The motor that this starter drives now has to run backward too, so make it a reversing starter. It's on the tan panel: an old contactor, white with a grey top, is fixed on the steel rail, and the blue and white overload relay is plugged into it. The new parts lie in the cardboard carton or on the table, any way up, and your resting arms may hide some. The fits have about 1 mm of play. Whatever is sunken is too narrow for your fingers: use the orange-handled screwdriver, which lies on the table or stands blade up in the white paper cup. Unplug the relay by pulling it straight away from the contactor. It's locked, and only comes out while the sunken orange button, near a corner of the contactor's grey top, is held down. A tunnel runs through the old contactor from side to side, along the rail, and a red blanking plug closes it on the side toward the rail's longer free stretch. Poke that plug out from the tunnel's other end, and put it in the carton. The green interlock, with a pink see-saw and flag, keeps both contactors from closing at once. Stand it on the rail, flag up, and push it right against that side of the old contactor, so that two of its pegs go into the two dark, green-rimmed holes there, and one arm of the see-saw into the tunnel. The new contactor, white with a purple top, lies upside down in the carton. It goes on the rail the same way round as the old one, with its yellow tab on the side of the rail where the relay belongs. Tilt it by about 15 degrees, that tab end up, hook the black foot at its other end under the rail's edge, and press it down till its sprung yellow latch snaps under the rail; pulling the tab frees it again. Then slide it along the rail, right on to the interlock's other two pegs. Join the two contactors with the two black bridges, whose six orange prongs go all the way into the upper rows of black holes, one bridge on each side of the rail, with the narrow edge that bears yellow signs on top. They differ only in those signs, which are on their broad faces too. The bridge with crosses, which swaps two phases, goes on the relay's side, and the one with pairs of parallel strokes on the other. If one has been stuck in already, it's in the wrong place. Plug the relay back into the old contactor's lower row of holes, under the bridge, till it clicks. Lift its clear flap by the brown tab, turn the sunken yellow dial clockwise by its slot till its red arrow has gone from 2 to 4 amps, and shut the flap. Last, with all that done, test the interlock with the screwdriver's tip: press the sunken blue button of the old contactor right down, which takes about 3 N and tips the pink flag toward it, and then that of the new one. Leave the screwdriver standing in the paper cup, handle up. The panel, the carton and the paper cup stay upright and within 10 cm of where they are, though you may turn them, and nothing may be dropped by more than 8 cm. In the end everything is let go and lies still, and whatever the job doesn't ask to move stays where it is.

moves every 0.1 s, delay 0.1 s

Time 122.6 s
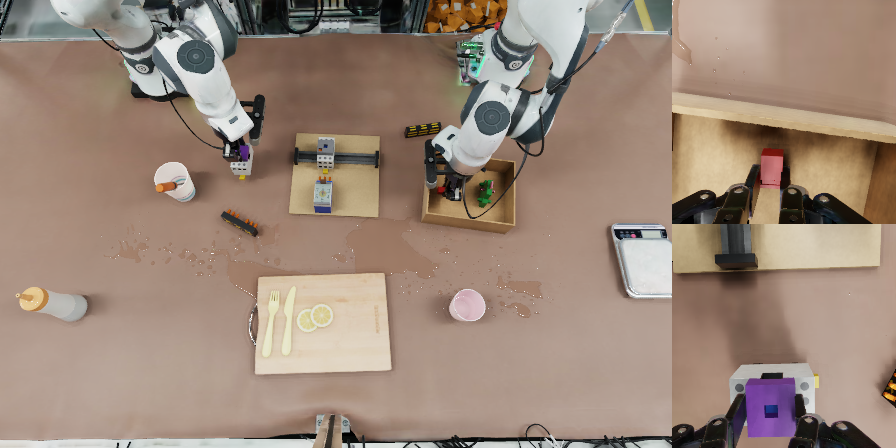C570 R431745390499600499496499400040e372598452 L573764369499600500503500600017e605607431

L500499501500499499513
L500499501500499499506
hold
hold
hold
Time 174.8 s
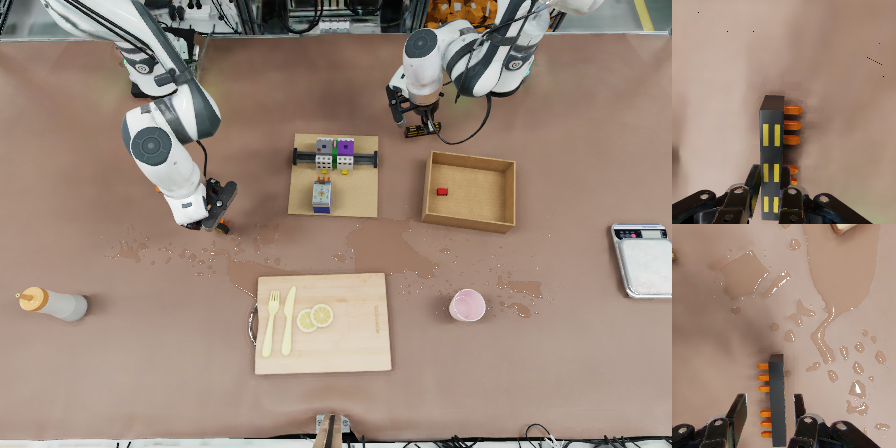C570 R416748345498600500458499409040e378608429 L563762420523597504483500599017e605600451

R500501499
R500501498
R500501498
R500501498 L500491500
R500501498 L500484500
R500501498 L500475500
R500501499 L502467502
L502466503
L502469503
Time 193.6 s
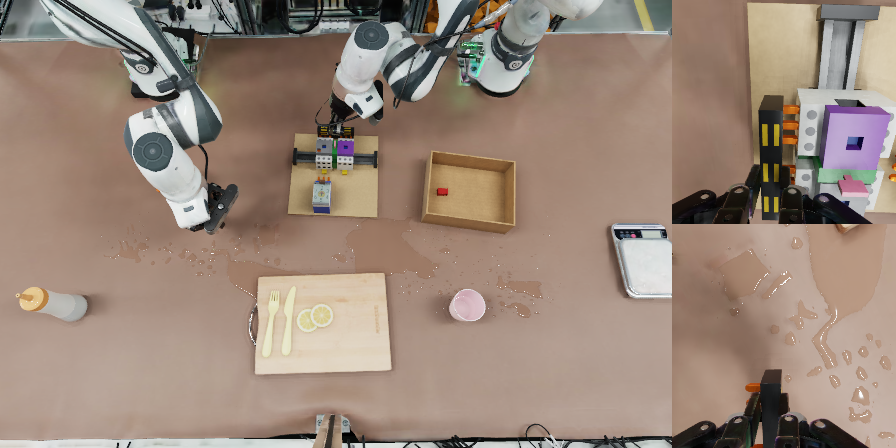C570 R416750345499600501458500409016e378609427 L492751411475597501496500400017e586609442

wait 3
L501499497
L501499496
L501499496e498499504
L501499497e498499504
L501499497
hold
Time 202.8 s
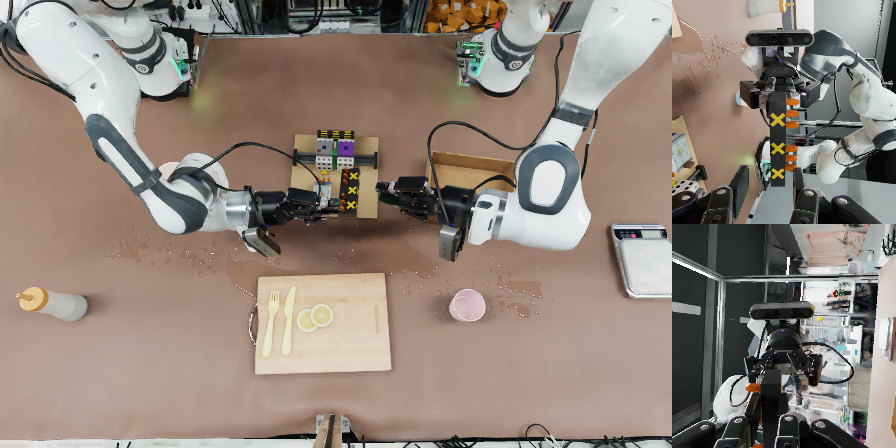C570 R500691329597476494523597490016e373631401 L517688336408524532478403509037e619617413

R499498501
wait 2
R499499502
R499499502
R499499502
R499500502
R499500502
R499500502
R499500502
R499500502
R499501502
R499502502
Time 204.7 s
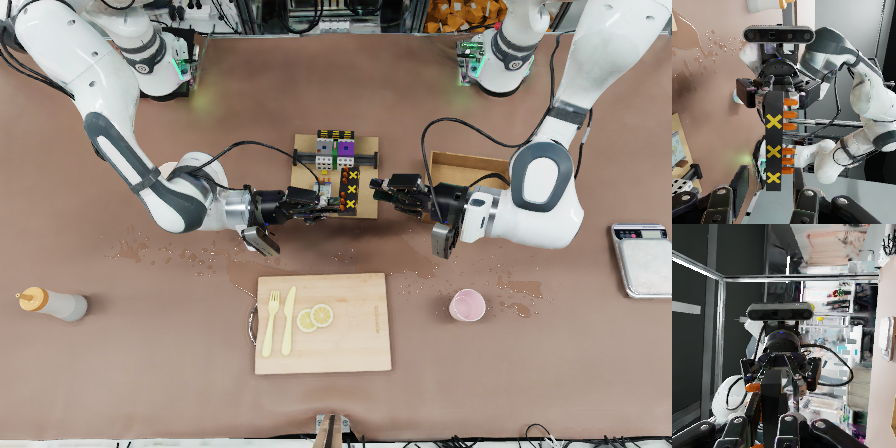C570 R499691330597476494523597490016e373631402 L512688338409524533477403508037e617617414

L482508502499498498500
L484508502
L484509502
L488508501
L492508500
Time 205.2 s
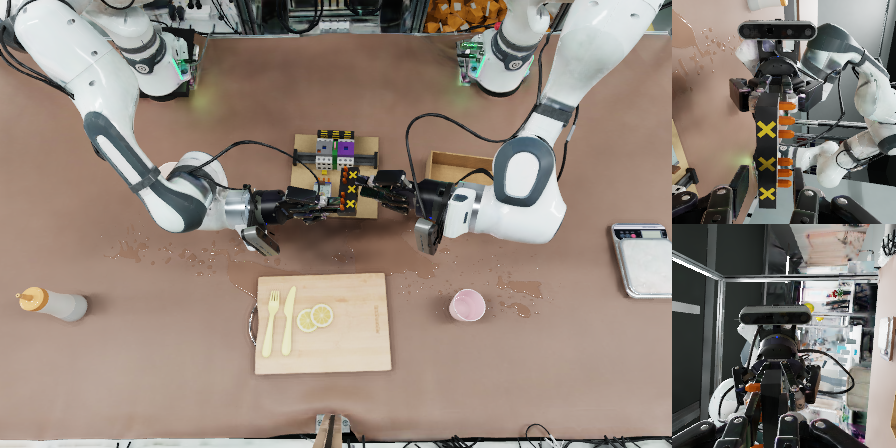C570 R499691330597476494523597490016e373630402 L507688340409526532476403508037e614617414

L496508498
L498507497
L498506498
L499504499
L500502499500500501463
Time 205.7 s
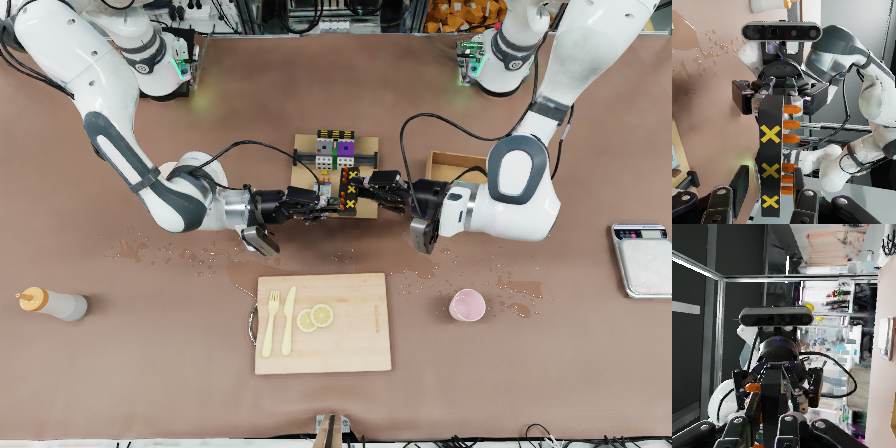C570 R499691330597477494523597490016e373630402 L505690340409527531474404508036e614617414

L501500498500500501463
L501500498500500501465
L501500498500500501480
L501500499499500500483
L501500499499500500483
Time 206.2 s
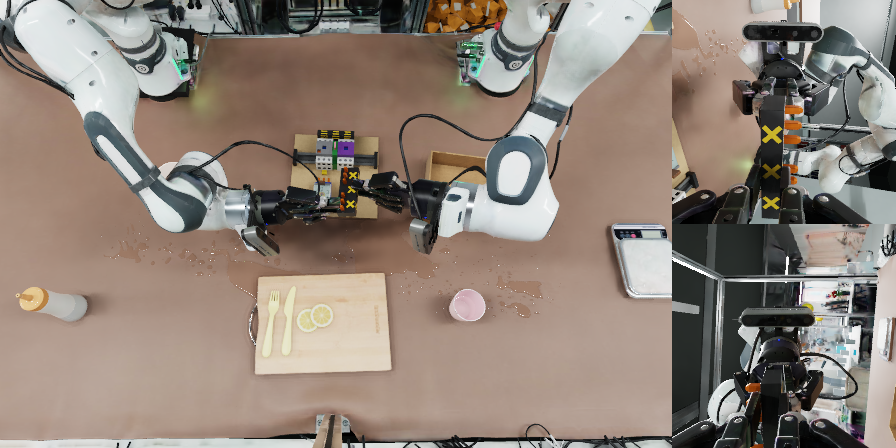C570 R499691330597477494523597490016e373630402 L505690339409526531475403508017e614617414

L501499499499500500483
hold
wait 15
R501500500500500500514
R501500500500500500513
R501500500500500500513
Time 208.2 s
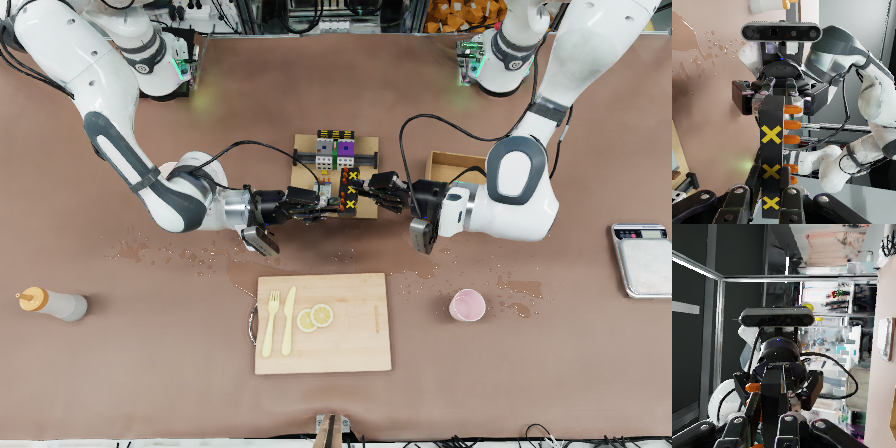C570 R499691330597476494523597490026e373630402 L506690338408526530475404509017e615617414

R501501499500500500506
R500502498 L497500505
R500502498 L495500507
R500502498 L495500507
R500501498 L496501507
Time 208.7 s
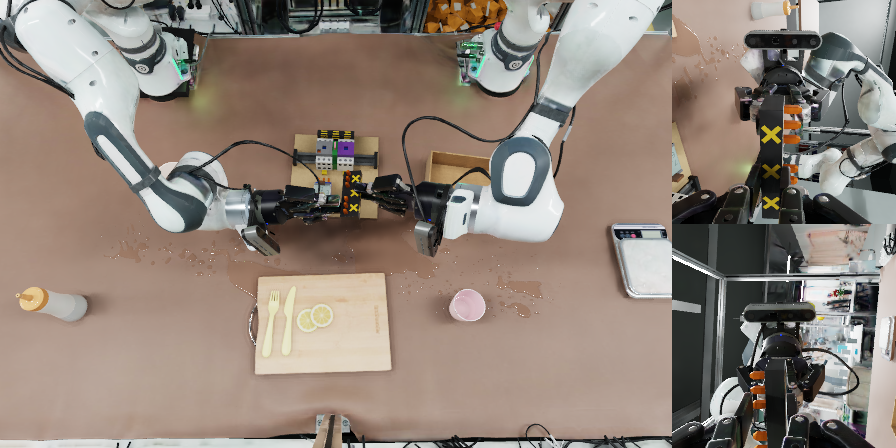C570 R499691330597476494523597490029e373630402 L506690338408526530475404509017e615617413

L497501505
L499501504
L501501502
R489504500 L502501501
R477507501 L502501501
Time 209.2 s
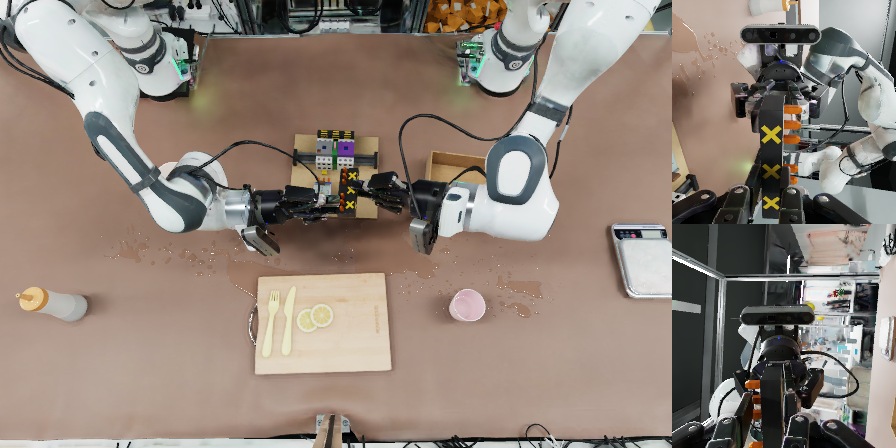C570 R499691330597476494523597490029e372630402 L505690339408526530475404509017e614617414

R459510503500500501522 L502501501
R444512508501500502522 L502501501
R432508516503497513521
R426503524505495523509
R424499530507492532500
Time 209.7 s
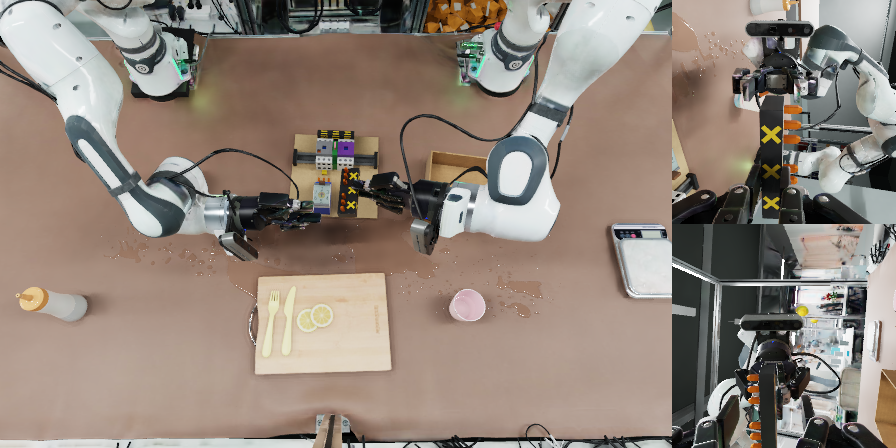C570 R480698329599487495512599492051e367623407 L506690339408526531475403508017e614617414

R425498533509492538500
R426502535510492541500 L499492503495502497490
R428508536510493541500 L499484505490503494490
R429515535510493540500 L497481512482506488490
R429522533511494539500 L495480516475508483490
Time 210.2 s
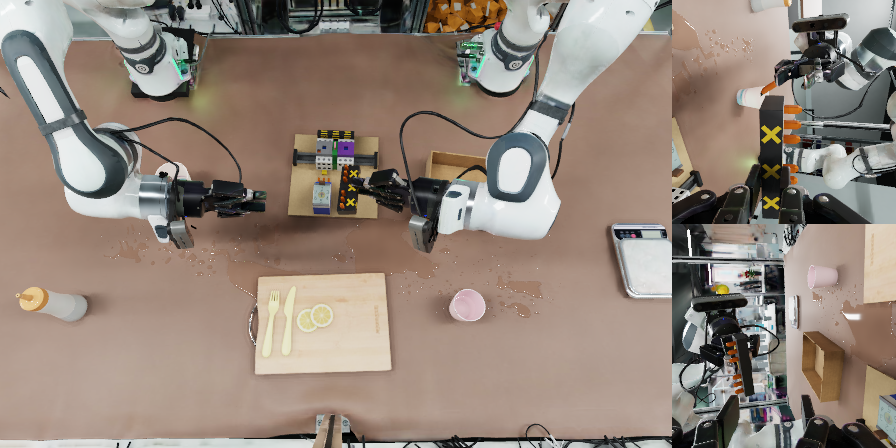C570 R456698336594532506468595499051e364609423 L506688341411532533472405515017e613615417

R430526531512494538500 L493489519470510480490
R431528529512494538500 L493498522469511478490
R432529528512493537500 L494510525469513478490
R432528528512493537500 L495518526470514478490
R433526527512492537500 L496525526472516478490
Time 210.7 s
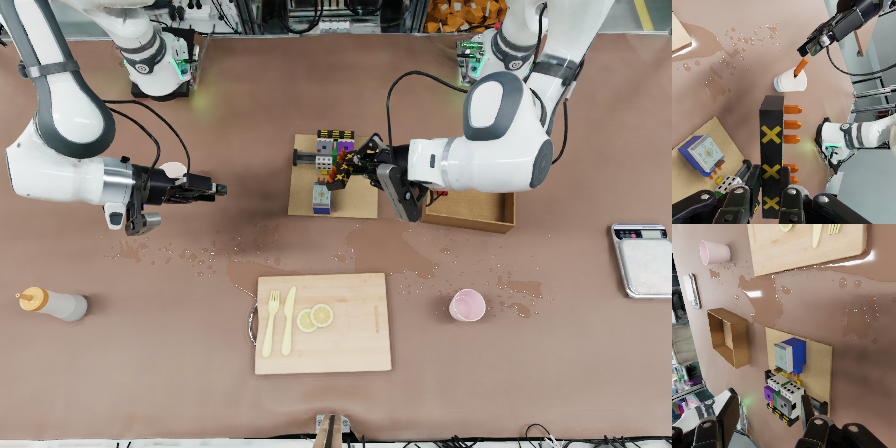C570 R426709345563575522423563504051e363603434 L502687352433569528454432557017e608607429

R433525525513492536500 L496529525473518478490
R433525524513492536500 L495533525475520478490
R432526523514492536500 L494535524476521478490
R434529521514493535500 L493538524478522477490
R436531518514493534500 L491540524480523477490
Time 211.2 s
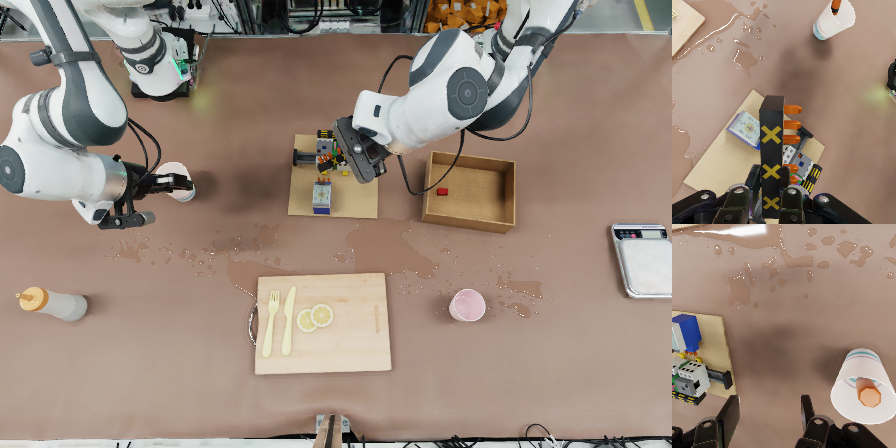C570 R403717353524590536403525501051e364603434 L502699363463591520457464583017e603605435

R449530513512495527500 L489545523483525477490
R461527509510496521500 L487551521485526477490
R476519505508498513500 L486561520488527476490
R486511502506499508500 L485568519491527475490
R492505501504500505500 L484573515494525476490
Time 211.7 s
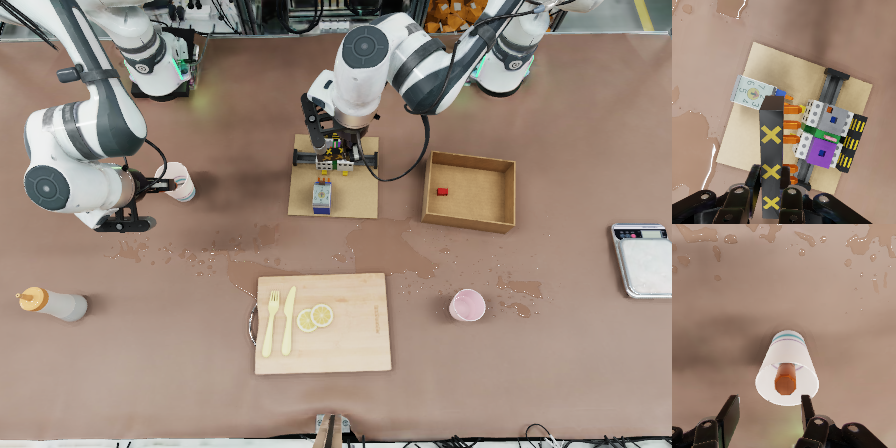C570 R389725357501589545400502497051e365605429 L502717375500600506482495598017e594609434

R494502500503500504500 L482576510496522478490
R494502501503500503500 L483568503498516484490
R494502502503500503500 L484559498499511489490
R496503501503500503500 L487545494500507494490
R498504500 L490535492500504497490
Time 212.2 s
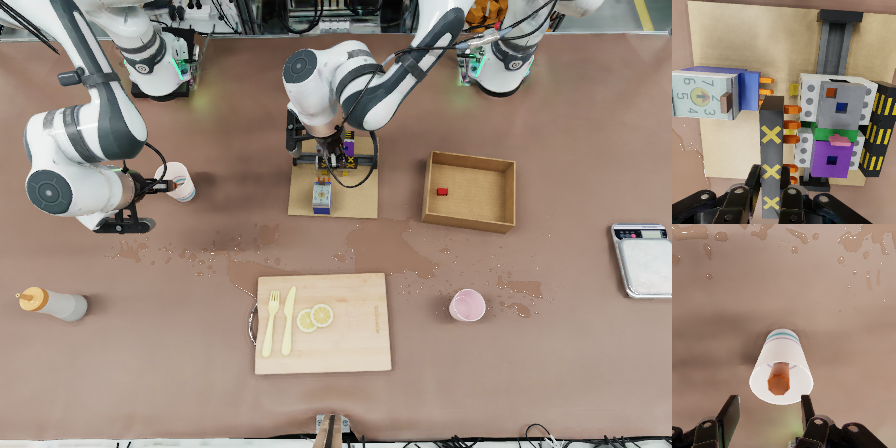C570 R388725357499589546400500497051e365606428 L500741380523597500502500600017e581620428

R500503499 L490527492
R501502499 L490525493
L488519495
L487514496
R499498501 L486510497
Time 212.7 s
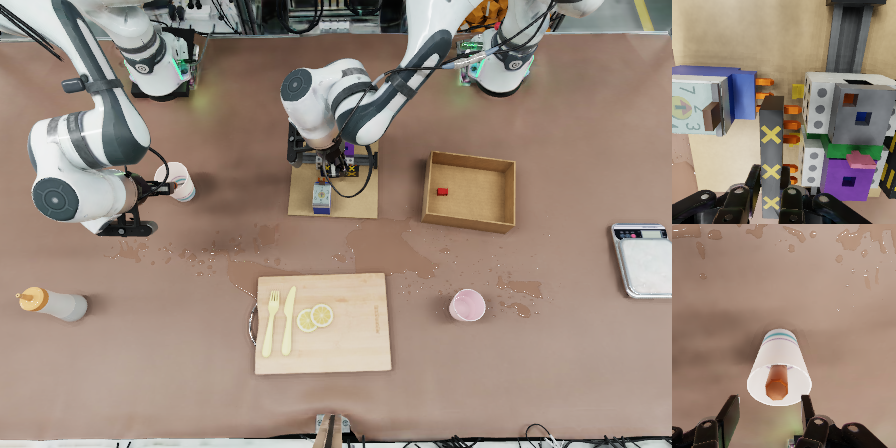C570 R388726357498588548400499497051e365607426 L501748379525597500503499600017e578624425

R499498501 L486507496
R499499501 L486506496
R500499502 L486506496
R500499502 L488507497
R500499502 L491506498
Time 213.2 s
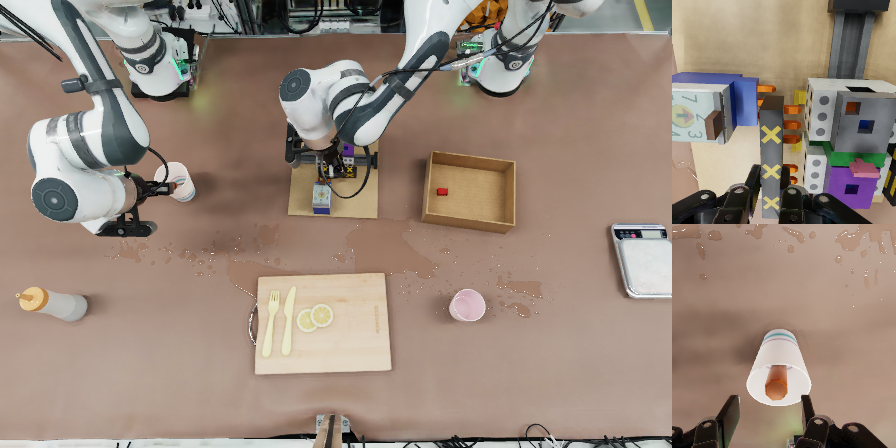C570 R388726357498588548400499498051e365607426 L499749378524597499504500600017e577625424

R500499502 L495505499
R500499502 L498502500
R500499502
R500499502 L501497500
R500499502 L501497501
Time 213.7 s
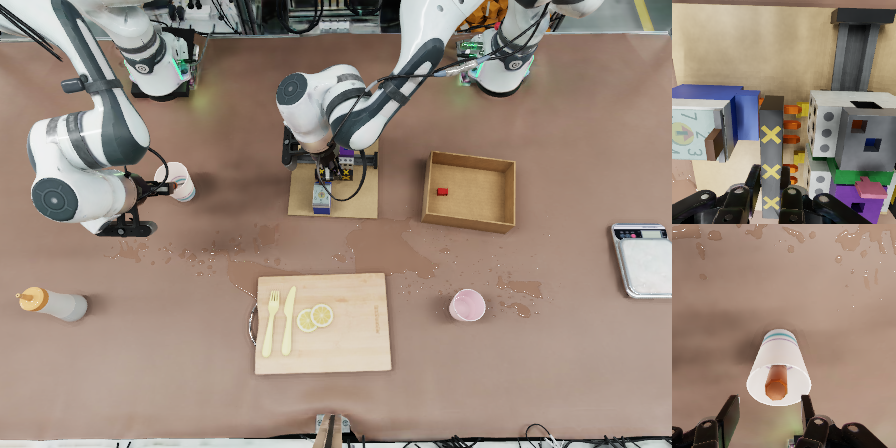C570 R388726357498588548400499497051e365607426 L497751377524597499504500600017e576627423

R500499502 L502497501
R499499502 L502498501
R499499502 L502498502
R499499502 L502498502
R499500502 L503498501
L503498501
L503498501
L503498501
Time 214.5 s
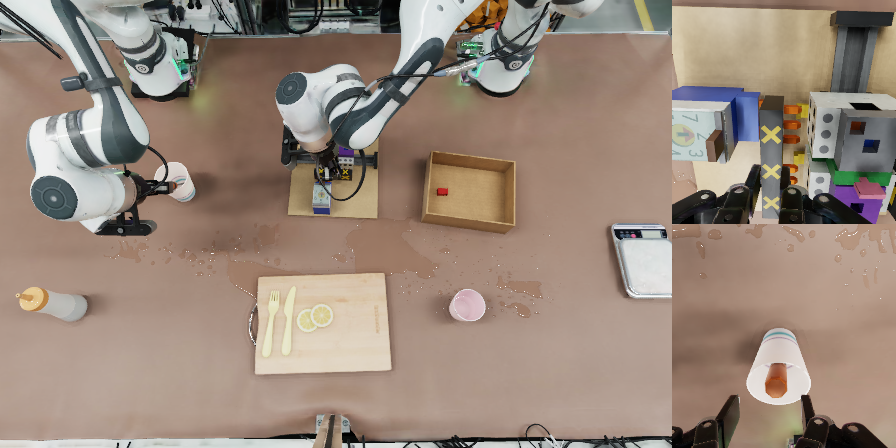C570 R388726357497588548400499497051e365606427 L497750378523597499504500600017e576627423

L503498501
L503498501
L504499501
L504499501
L503500501
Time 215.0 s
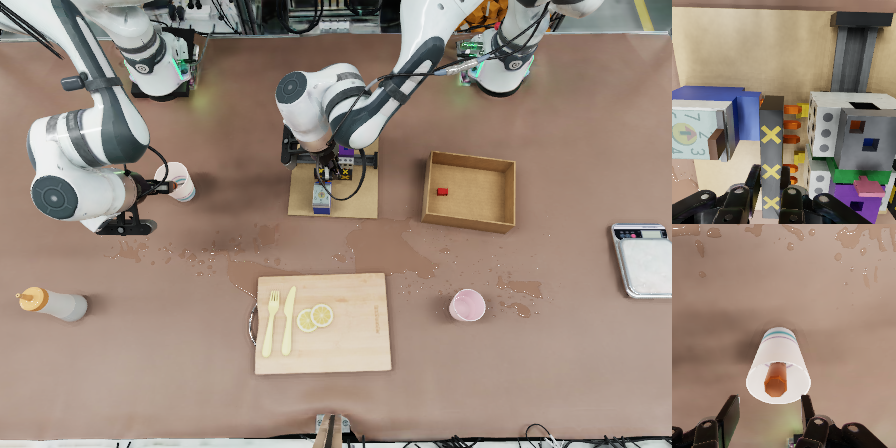C570 R388726357497588548400498497051e365606427 L497750378523597499504500600017e576627424

L502500501
hold
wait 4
L500500502
L500499503
L500499505499500500490
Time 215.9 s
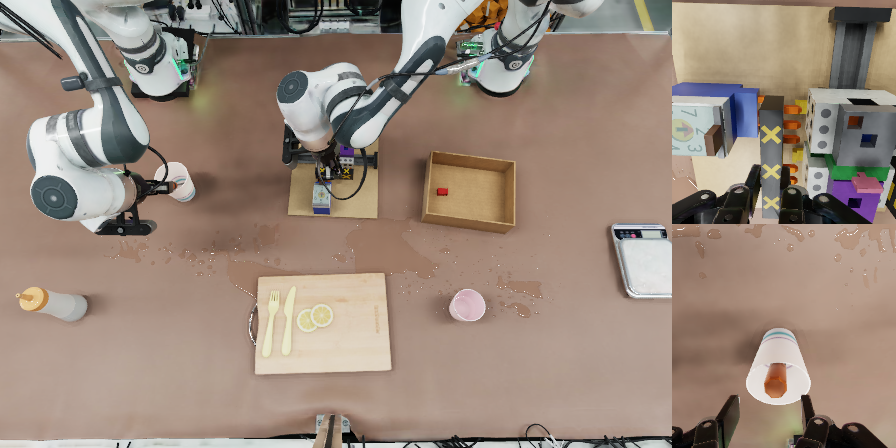C570 R388726357498588547400499498051e365606427 L497750378524597499504500600017e577626424

L501499506
L501499504
L500499502
hold
hold
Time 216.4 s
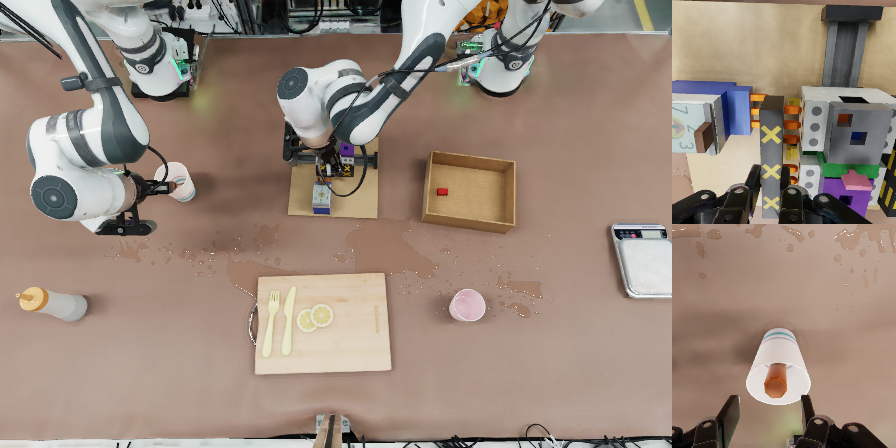C570 R388726357498588547400499498051e365606427 L498749380524597499504500600017e577626424

hold
hold
hold
hold
hold
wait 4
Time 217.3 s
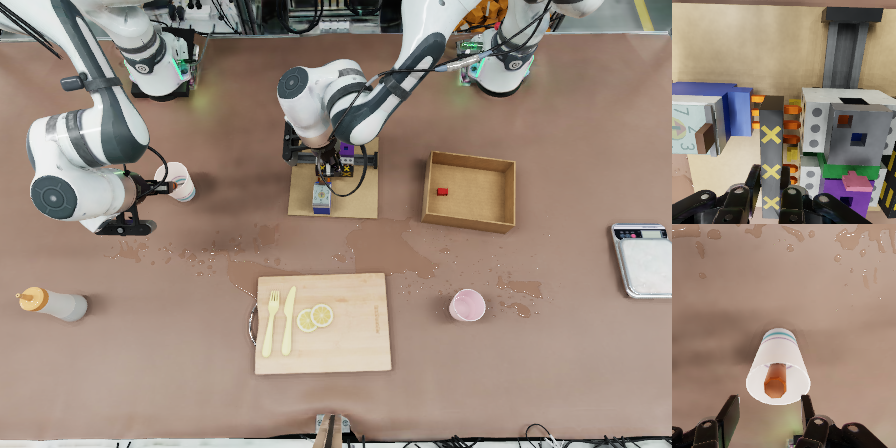C570 R388726357498588547400499497051e365606427 L497750380523597498504501600017e577626424

hold
L500500500499501500490
L499501500
hold
hold
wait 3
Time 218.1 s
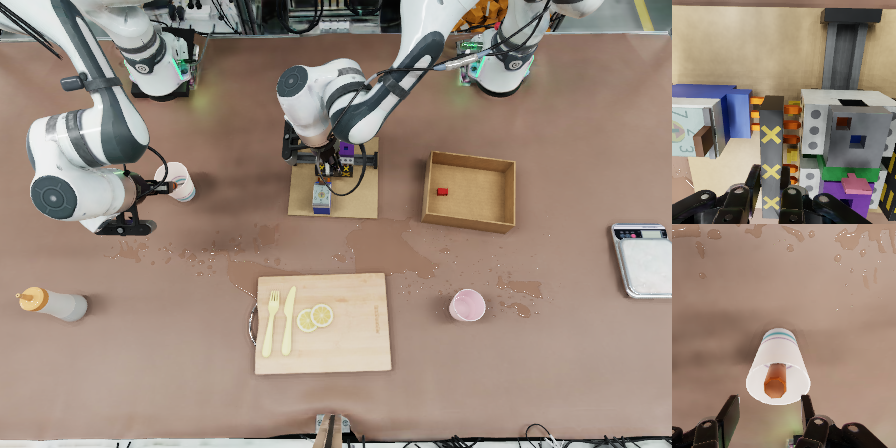C570 R388726357498588547400499497051e365606427 L497750380523597497505502600017e576625425

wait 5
L500500502
L500500503
L500500504
L500501505
L500500505
L501500505
L500499504
L500499503
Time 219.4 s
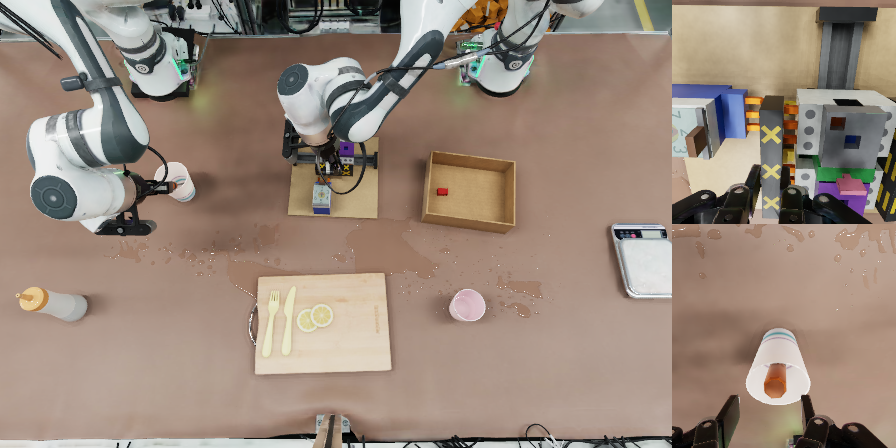C570 R388726357498588547400499497051e365606427 L497750381523597497505502600017e577625425

L500499503
L500500502
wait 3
L500500505
L501500509
L501499511
L501499512
L501499509
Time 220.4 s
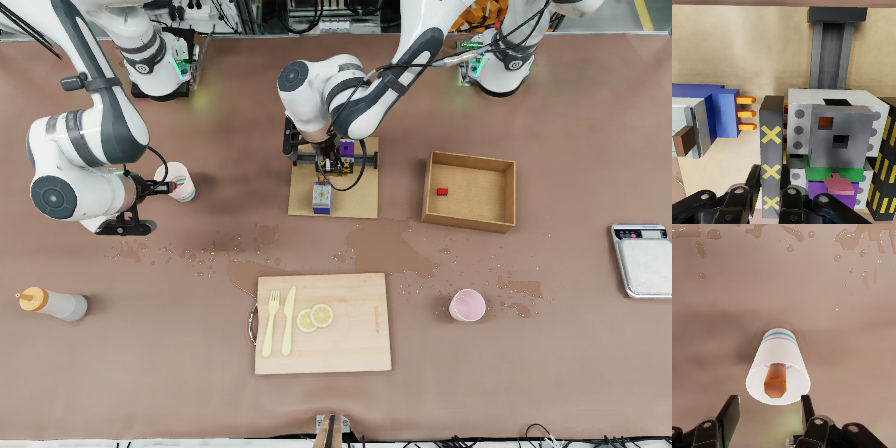C570 R388726357498588547400499497051e365606427 L497750384523597497505502600017e577624426

L501499505
L501500505
L501500505
L501500505
L501500505
L501500505
L501500505
L501500505
L501500505
L501500505
L501500505
L501500505
L501500505
L501500505
L501500503
L501499502500500500490
L501499502
L501499502
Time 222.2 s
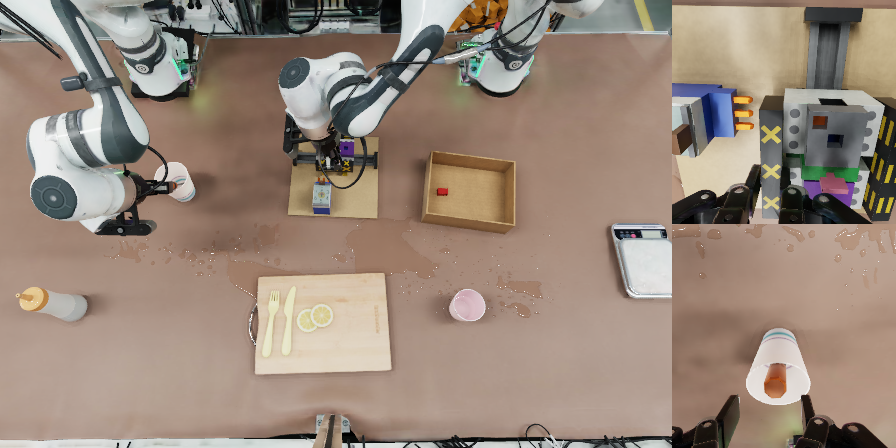C570 R388726357498588547400499497051e365606427 L497750384523597496505503600017e577623427

L501499502500500500514
L501499502500500500506
L501499502500500500506
hold
hold
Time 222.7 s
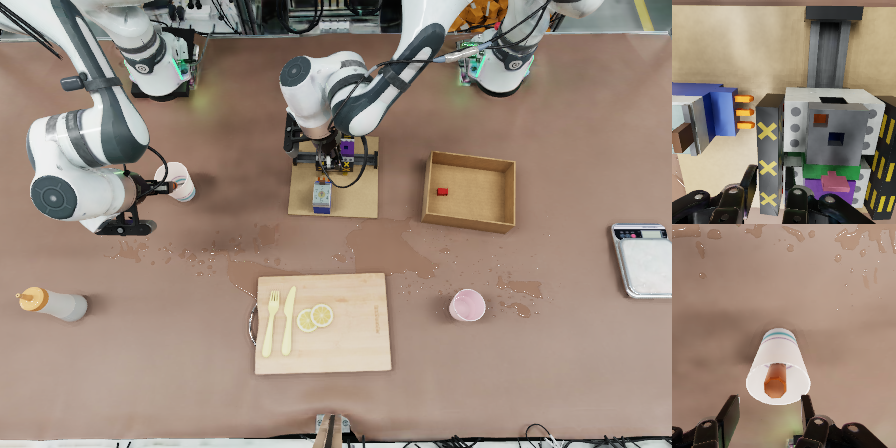C570 R388726357498588547400499497051e365606427 L498749385523597496506503600022e578623427

hold
L499503499
L498503498
L498503498
L498503498
L498503498
L498503498
L498499498
L498494498
L498490498
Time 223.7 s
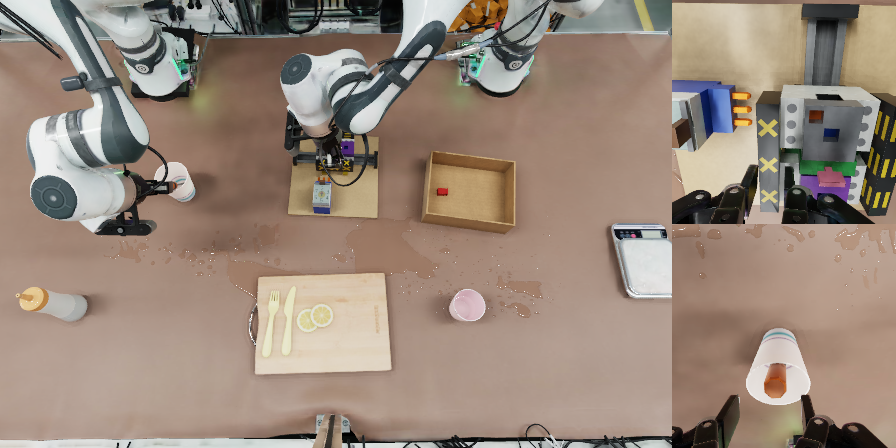C570 R388726357498588547400499497051e365606427 L498749385523597496505503600022e578622428

L498486498
L498474498
L498463498
L497456492504510500540
L496453486507519501540
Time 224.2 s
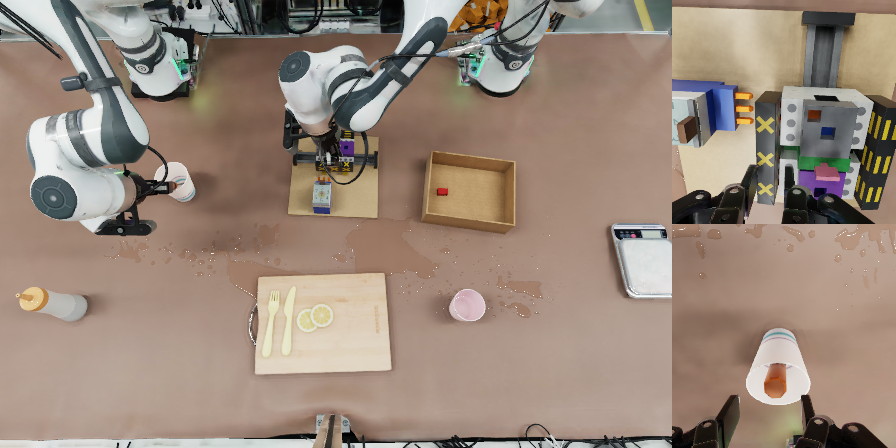C570 R388726357498588547400499497051e365606427 L497744385522597497505502600024e579621428

L495462480511528503540
L494473475513532505530
L494484474514535506519
L492491474514536506507
L489496475514537507500
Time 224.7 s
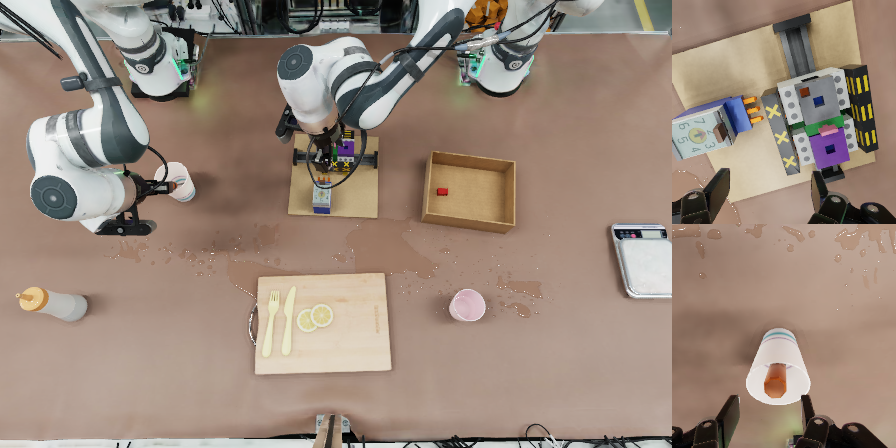C570 R388726357498588547400499497051e365606427 L496733378516599504547489588066e583621424

L486499476514537507500
L484501476514537508500
L484502475514537509500
L484503475513537510500
L485504474513537511500
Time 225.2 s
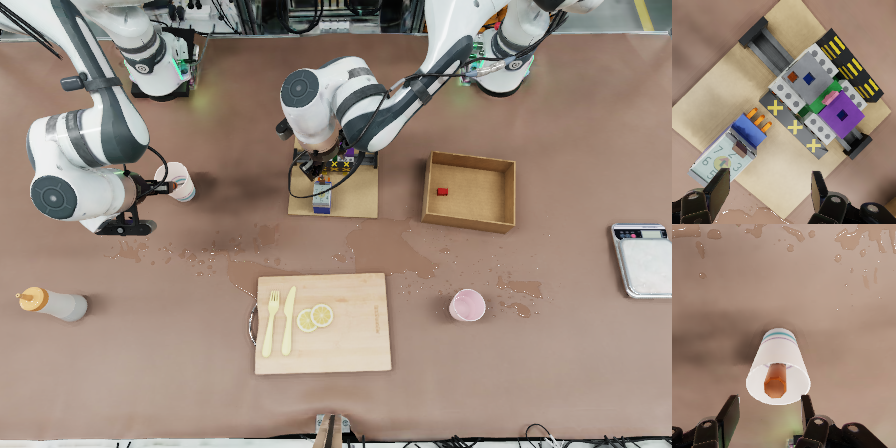C570 R388726357498588547400499497051e365606427 L492734370511599513583484554066e584627417

L485506474512537512500
L485508473511537513500
L486511473510535513500
L487514474509534513500
L489515477507527511500
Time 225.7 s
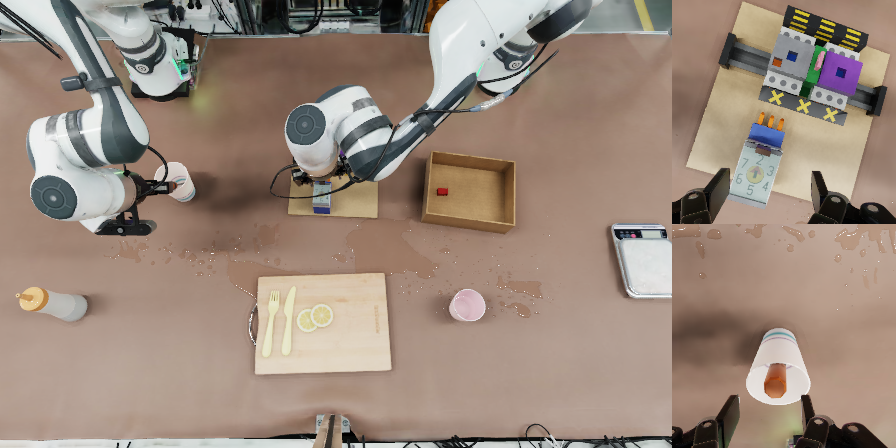C570 R388726357498588547400499497051e365606427 L488739364503597522599494511066e584636409

L491515479505522509500
L494509483503514505500
L497503486501508503500
L499498488499505501500
L501496489498503500500
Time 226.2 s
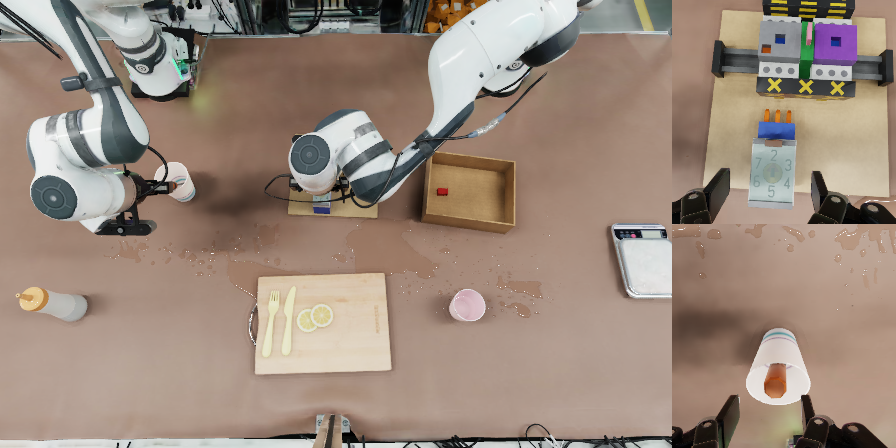C570 R388726357498588547400499497051e365606427 L486743362500596527600501498066e583642405

L502496489498503500500
L503496489498503499500
L503497490
L501499493
L500502496
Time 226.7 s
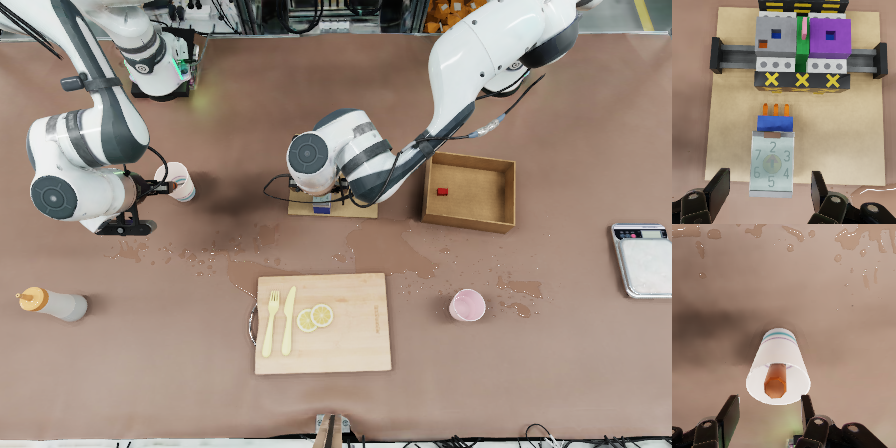C570 R388726357498588547400499497051e365606427 L487741359502597525600500496066e583643405

L499503499
L499503501
hold
hold
L500498500
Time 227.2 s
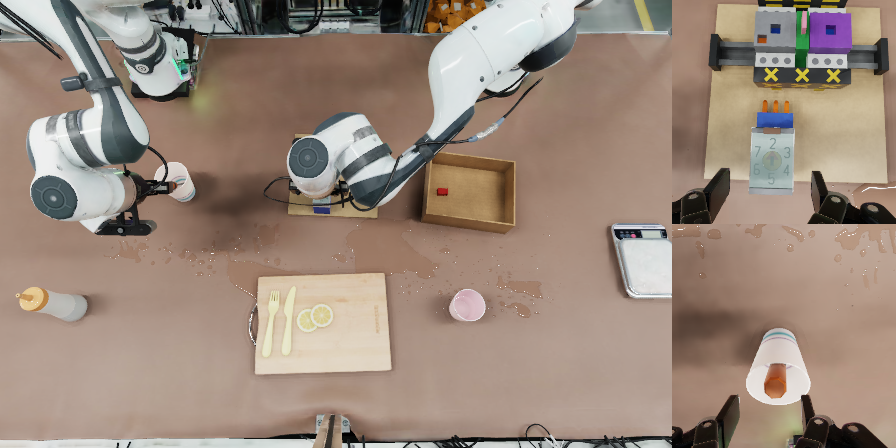C570 R388726357498588547400499497051e365606427 L486742359501597526600500495066e583645404

L501498500
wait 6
L501509503
L500518505501500500500
L500526507
L499531507
L497533507
L497533506
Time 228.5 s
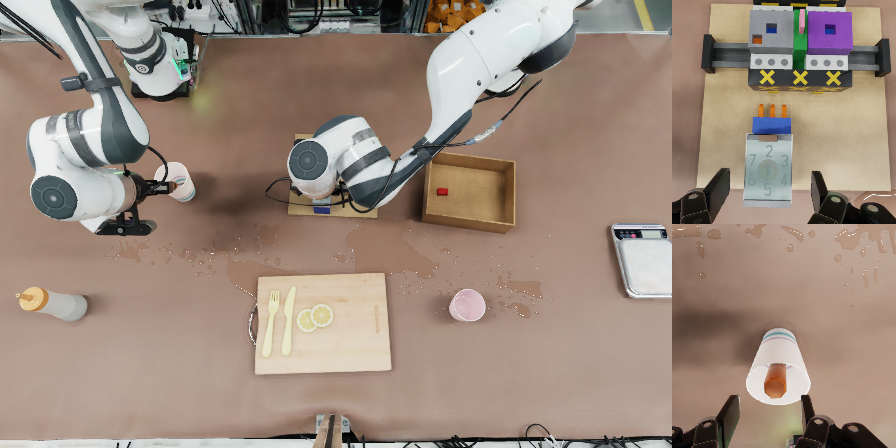C570 R388726357498588547400499497051e365606427 L487748361502596527600499495066e583646404

L497531506
L497529505
L497521504
L497514502
L496509500
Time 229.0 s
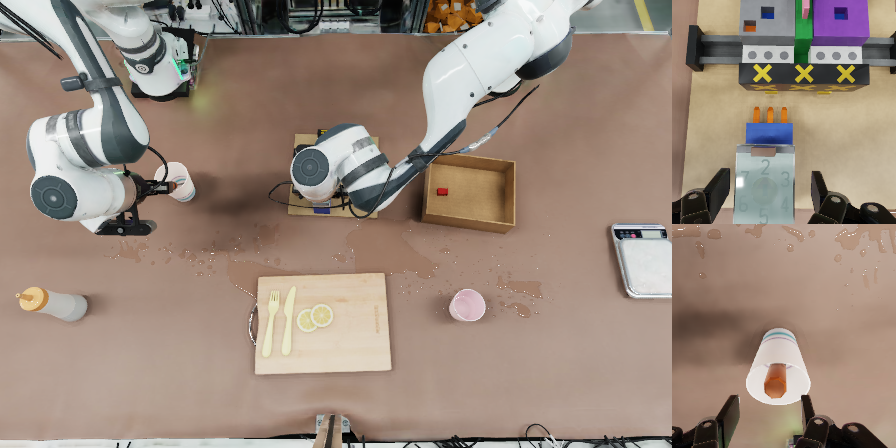C570 R388726357498588547400499497052e365606427 L487755363502596528600499494066e583648403

L497506499
L497506499
L497506500
L498505501499499500460
L499503501499499500460
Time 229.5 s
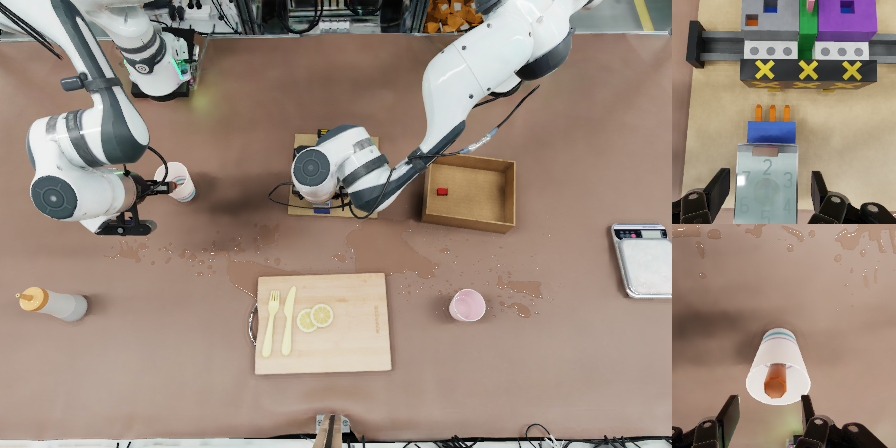C570 R388726357498588547400499497052e365606427 L486756363501596527600500495057e582649403

L499502501500500500460
L500500500500500500460
L500500500500500500460
L500500500500500500460
L500500500500500500460
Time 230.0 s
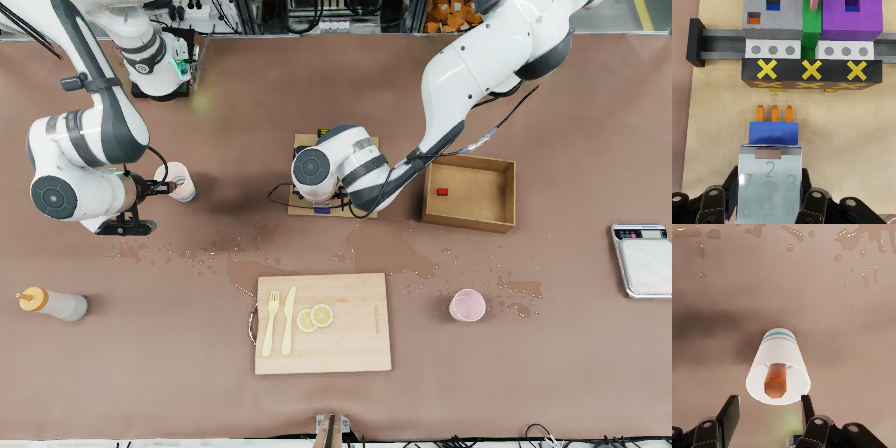C570 R388726357498588547400499497052e365606427 L486757363501596526600500495046e582648403

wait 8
L500500505
L500500510
L500499515499500500490
L501499520
L502499523
L503499524499501499490
L504499519
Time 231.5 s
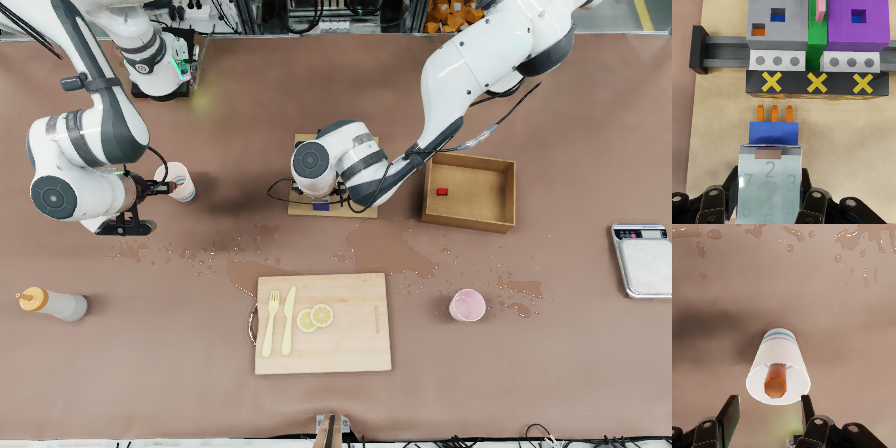C570 R388726357498588547400499497052e365606427 L485756367500597525600501496046e583646404

L505499514
L505499509
L505499507
L504499506
L504499506
